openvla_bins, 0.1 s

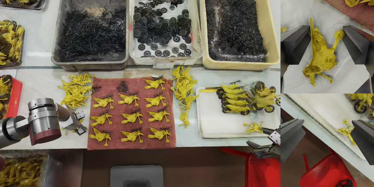R 435 163 646, -1 1 100, 74 -67 1, 60. L -272 141 808, 0 31 95, 50 82 -27, 44. Camera 820, 0 -31 -95

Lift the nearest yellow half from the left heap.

128 128 128 128 128 128 185 128 128 126 128 128 128 111
